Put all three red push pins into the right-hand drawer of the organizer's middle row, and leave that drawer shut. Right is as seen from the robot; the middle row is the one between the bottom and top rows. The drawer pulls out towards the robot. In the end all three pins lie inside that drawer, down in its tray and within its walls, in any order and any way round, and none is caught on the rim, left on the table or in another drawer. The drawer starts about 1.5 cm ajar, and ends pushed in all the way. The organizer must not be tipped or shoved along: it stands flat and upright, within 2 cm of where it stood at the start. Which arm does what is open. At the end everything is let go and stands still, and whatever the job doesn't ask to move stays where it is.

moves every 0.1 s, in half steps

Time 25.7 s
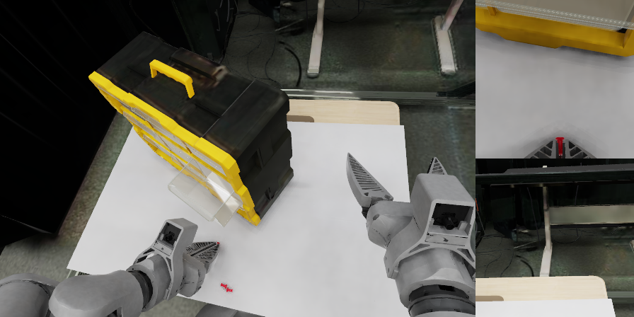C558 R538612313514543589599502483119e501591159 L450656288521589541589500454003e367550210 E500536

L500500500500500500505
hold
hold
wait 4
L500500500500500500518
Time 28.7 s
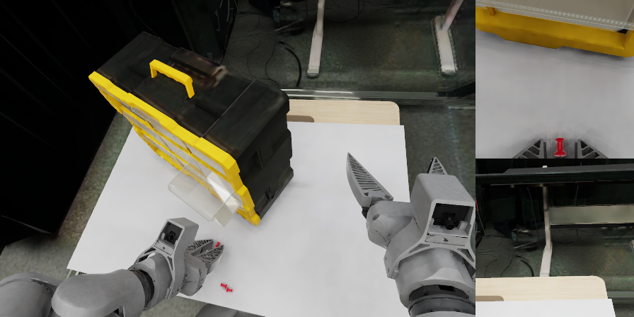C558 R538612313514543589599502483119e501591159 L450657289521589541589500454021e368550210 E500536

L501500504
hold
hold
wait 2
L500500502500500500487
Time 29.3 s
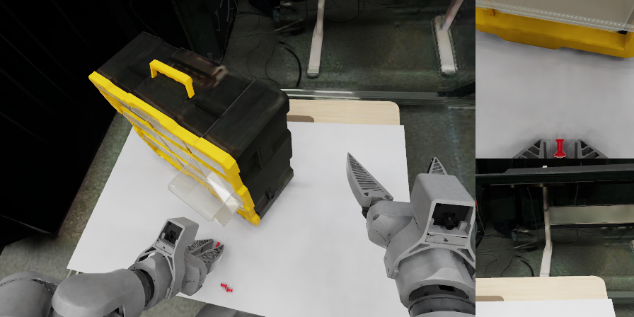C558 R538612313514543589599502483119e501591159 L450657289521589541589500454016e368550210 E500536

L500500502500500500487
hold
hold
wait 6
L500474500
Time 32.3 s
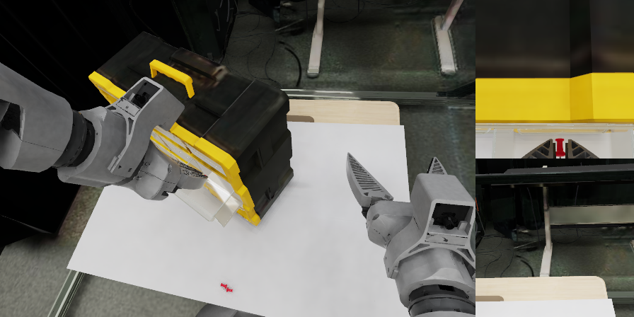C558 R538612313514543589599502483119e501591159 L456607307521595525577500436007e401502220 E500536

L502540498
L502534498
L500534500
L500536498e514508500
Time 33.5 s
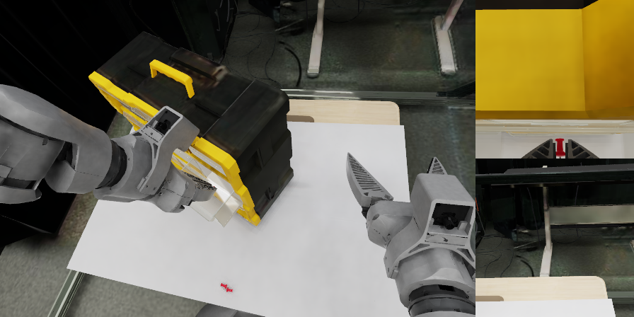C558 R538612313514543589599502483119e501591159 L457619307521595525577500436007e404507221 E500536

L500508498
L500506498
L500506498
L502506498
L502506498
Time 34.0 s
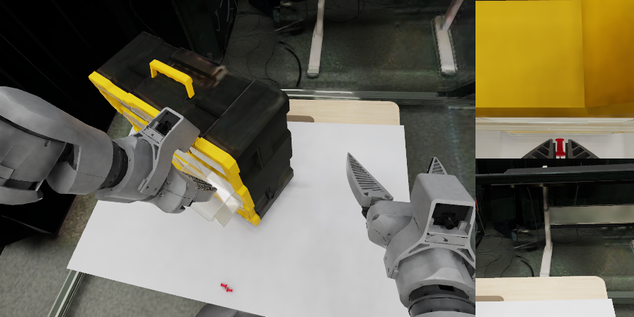C558 R538612313514543589599502483119e501591159 L457620307521595525577500436007e404507221 E500536

hold
hold
hold
hold
L500500500500500500517
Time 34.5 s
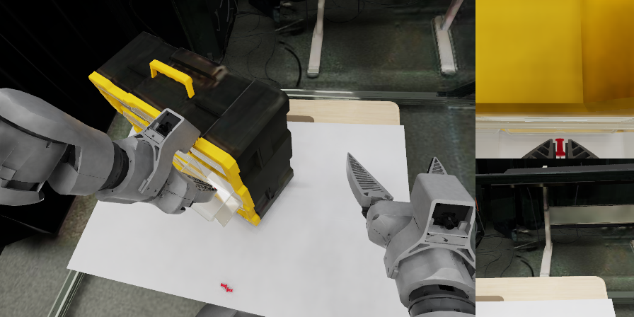C558 R538612313514543589599502483119e501591159 L457620307521595525577500436010e404507221 E500536

L500500500500500500517
L500500500500500500509
hold
hold
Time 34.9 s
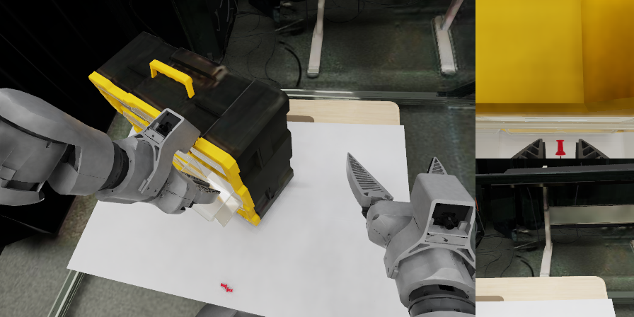C558 R538612313514543589599502483119e501591159 L457620307521595525577500436022e404507221 E500536

hold
L500472498
L497444496
L495406495
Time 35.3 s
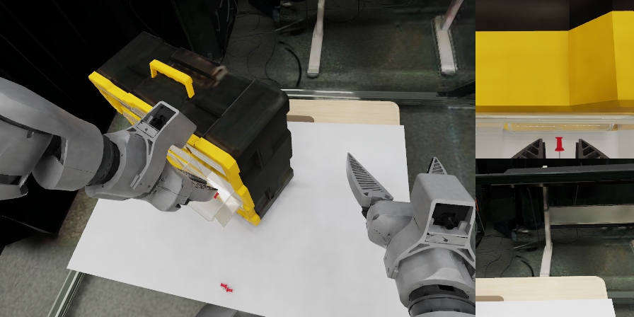C558 R538612313514543589599502483119e501591159 L456614306520595525577500436022e402504220 E500536

L493386493
L483410474500510500500
L474442454500520500500
L469462449500520498500
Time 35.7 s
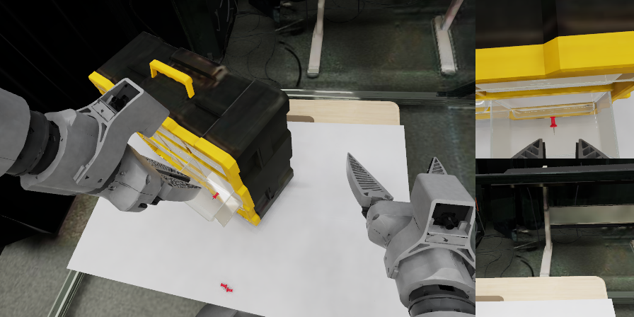C558 R538612313514543589599502483119e501591159 L453599299522595523571500430022e392495218 E500536

L468478445500522498500e426460480
L465494439500524500500e431462475
L475486448502524498500
L479504449502528500500
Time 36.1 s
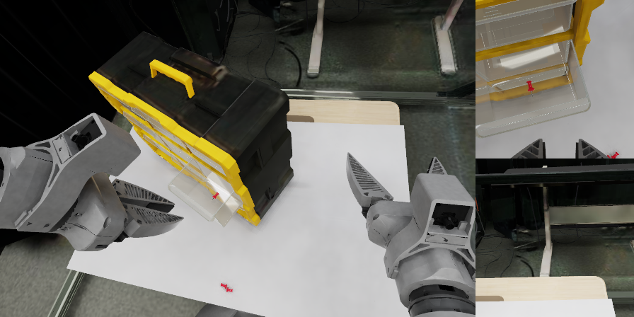C558 R538612313514543589599502483119e501591159 L447599287526595518557500418022e378490215 E500536

L480524443500534500500
L489516461500522498500
L501524471500522500500
L507544470500532502500e507502503
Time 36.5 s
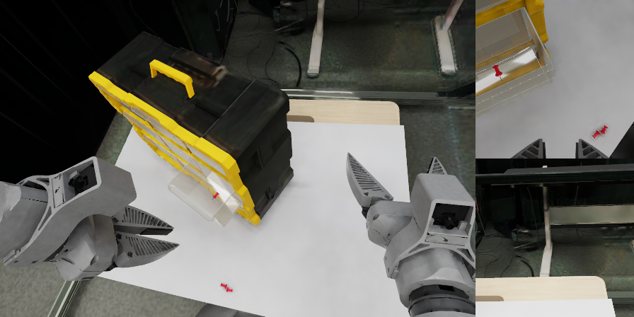C558 R538612313514543589599502483119e501591159 L445606279528595512540500408022e372491213 E500536

L510534476498522500500e509500503
L518528487500520500500
L522546484500528502500
L517548481498524502500
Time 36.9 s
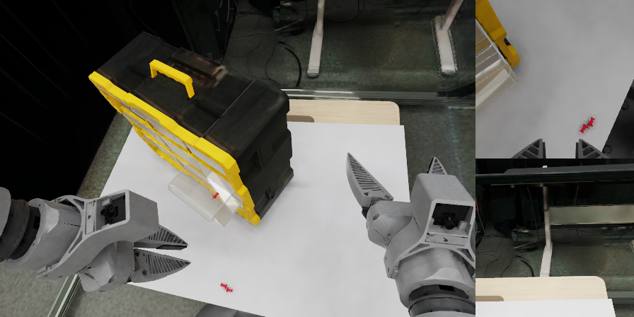C558 R538612313514543589599502483119e501591159 L449615275529595506523499403022e375493215 E500536

L519548482498524502500
L519560481501530504500
L517550481498524502500
L519550481498524502500
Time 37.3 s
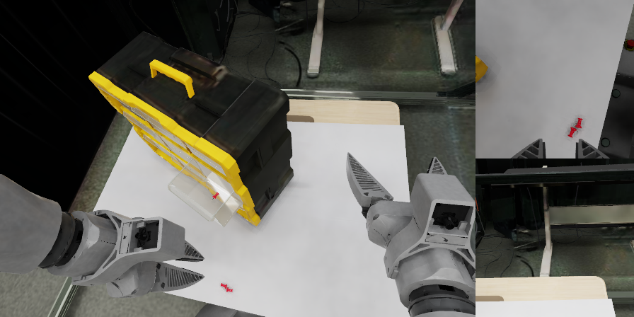C558 R538612313514543589599502483119e501591159 L452625271528596501505500400022e380497218 E500536

L519560482501528504500
L517550481498522502500e520536513
L515550483498522502500e520538513
L513562482499526504500
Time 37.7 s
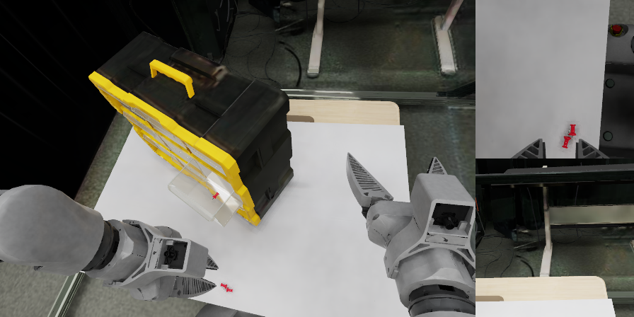C558 R538612313514543589599502483119e501591159 L455635269526597497487500401022e385504220 E500536

L513560480499524504500
L508550488501518504500
L503544495501514504500
L501536496501510504500
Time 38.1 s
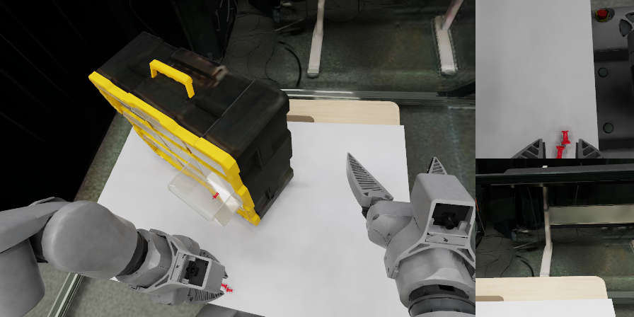C558 R538612313514543589599502483119e501591159 L457644267523597494476500403022e390509222 E500536

L499530496501508504500
L498524498501508504500
L498518498500506502500
L500516498500504502500
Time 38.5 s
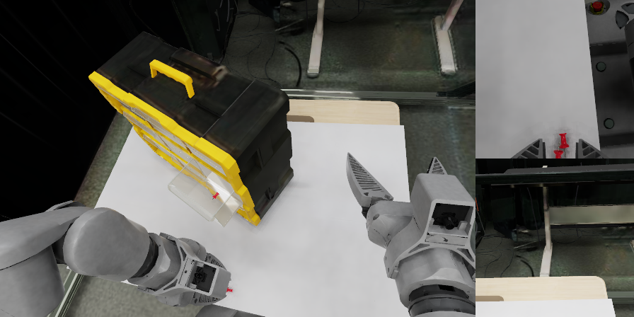C558 R538612313514543589599502483119e501591159 L457649266521598494471500404022e393513222 E500536

L498516500500504502500
L498516500500506502500
L498516500
L498510498498502502500
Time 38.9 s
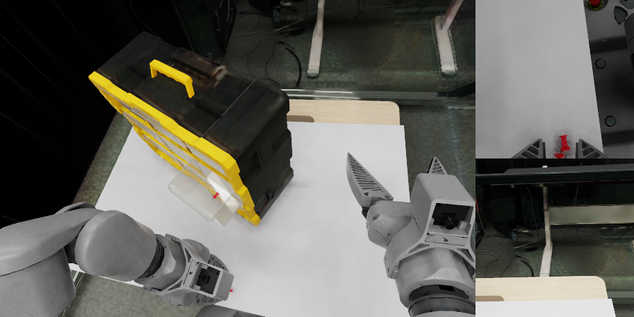C558 R538612313514543589599502483119e501591159 L457652266520598493468500405022e395515222 E500536

L498506498
L498502502
hold
hold
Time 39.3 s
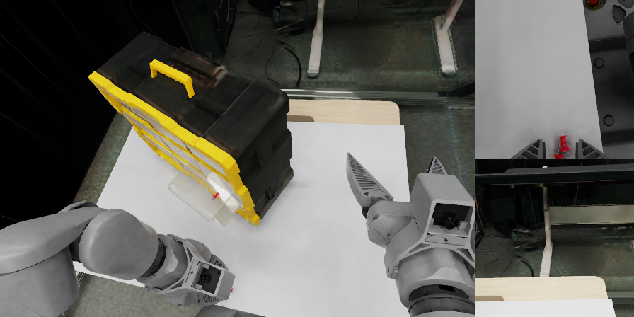C558 R538612313514543589599502483119e501591159 L457653266520598493468499405022e396515222 E500536

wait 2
L508506497
L515510493
L517510491
L515508495
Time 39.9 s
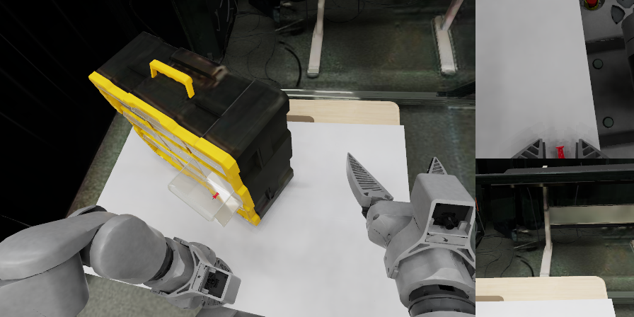C558 R538612313514543589599502483119e501591159 L459654265519598492467499406022e398516222 E500536

L511506496
L506508499
L504510499
L504508499
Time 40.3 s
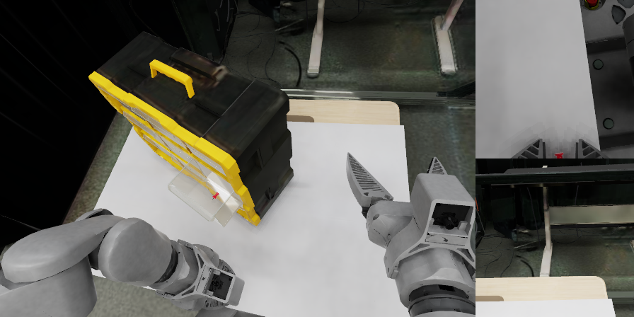C558 R538612313514543589599502483119e501591159 L460656264519598492467499405022e399518222 E500536

L504506499
L504506501
L504504501
hold
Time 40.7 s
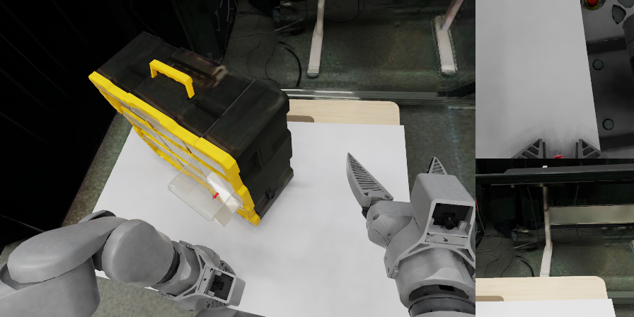C558 R538612313514543589599502483119e501591159 L460657264519598492468499405022e399518222 E500536

hold
hold
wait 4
L500500500500500500485
L500500500500500500485
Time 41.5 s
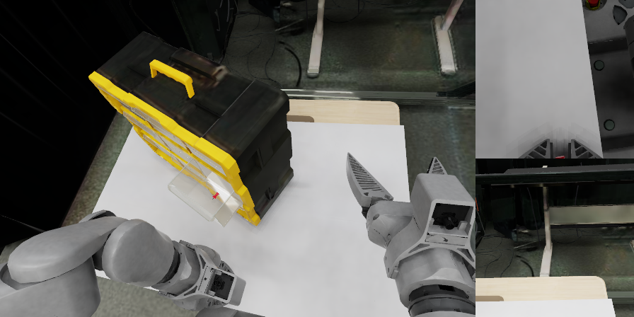C558 R538612313514543589599502483119e501591159 L461657265519598493468499405008e399519222 E500536

hold
hold
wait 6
L506498497
L513496496
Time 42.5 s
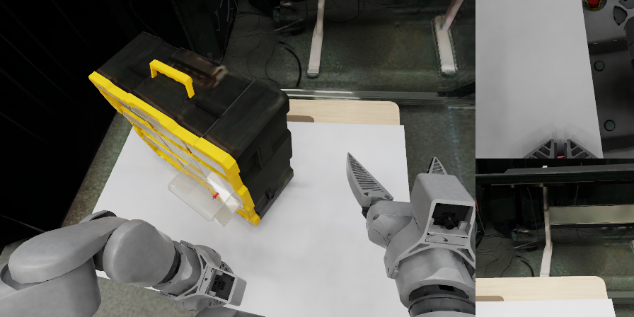C558 R538612313514543589599502483119e501591159 L461657264519598493468499405005e399517222 E500536

L513458496
L510422498500496500500
L493398517502482498500
L475396529502468498500
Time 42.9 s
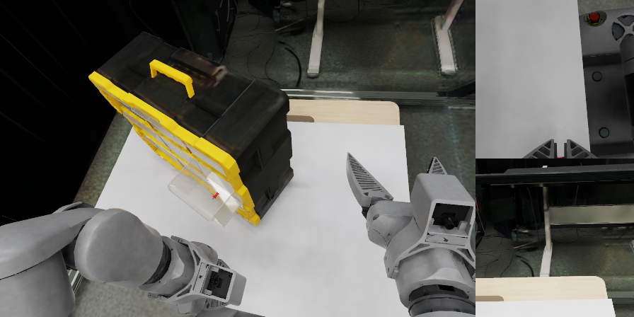C558 R538612313514543589599502483119e501591159 L463643264521598493476499403005e395509221 E500536

L464402537501462496500
L464410537501462496500e435462489
L462414537501460496500e439470486
L459420531499460496500
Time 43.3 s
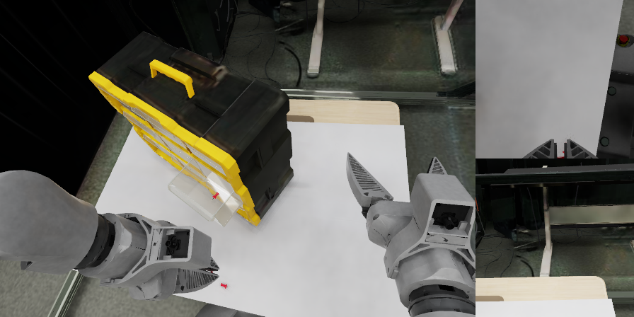C558 R538612313514543589599502483119e501591159 L457625270526597500503499400005e383501219 E500536

L461418531502462498500
L465416532501462496500
L463418533501462496500
L461418533502460498500
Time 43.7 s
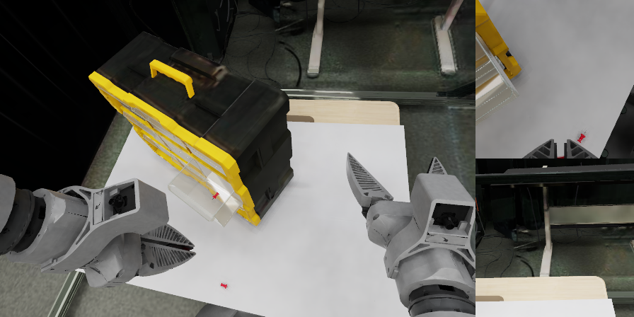C558 R538612313514543589599502483119e501591159 L451608277528596508530499405005e375495216 E500536

L466424536502460498500
L471432544504462497500
L483450556502462500500
L495464564500464500500
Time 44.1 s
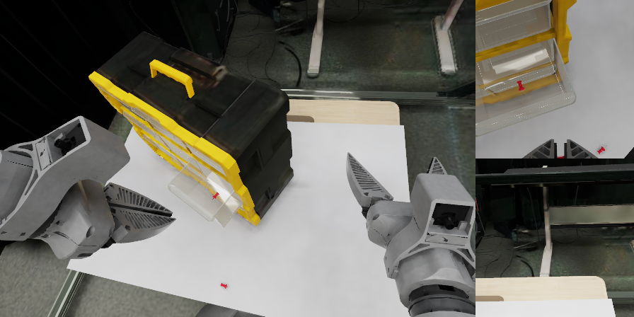C558 R538612313514543589599502483119e501591159 L448595287527595518555500417005e375491215 E500536

L501484540500478500500e543480505
L511498541500480500500e556480507
L524484569504476499500
L529488574502476502500
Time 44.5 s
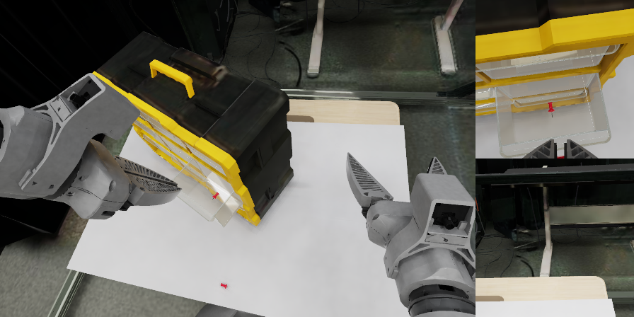C558 R538612313514543589599502483119e501591159 L451593298524595522569500428005e388490216 E500536

L524522557498480502500
L522548545498482502500
L514550536500486500500
L509560519
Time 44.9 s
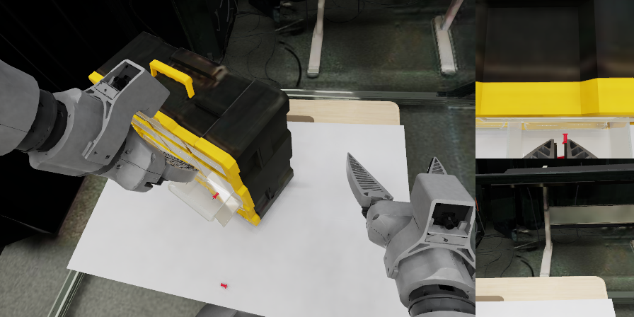C558 R538612313514543589599502483119e501591159 L455600307522595524577499436005e403495218 E500536

L501568506e523530504
L496566503e521526504
L505524507
L506524499
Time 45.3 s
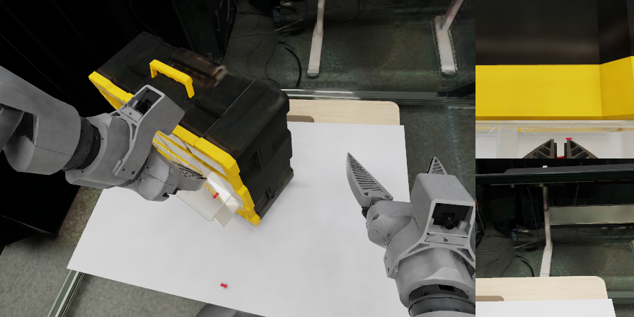C558 R538612313514543589599502483119e501591159 L455611308521595525577500436005e406500219 E500536

L500532500
L500532498
L498528498
L498522500
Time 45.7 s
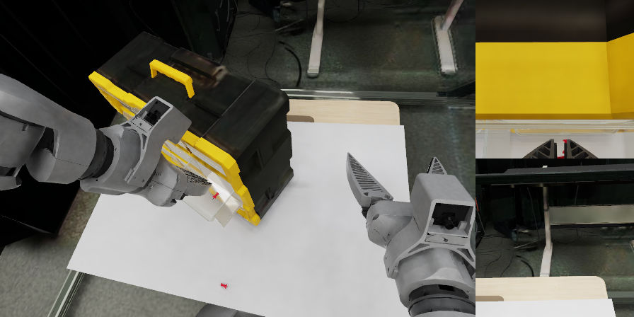C558 R538612313514543589599502483119e501591159 L455616308522595524577499436005e407503220 E500536

L496520501
L496516503
L494516503
L496516501
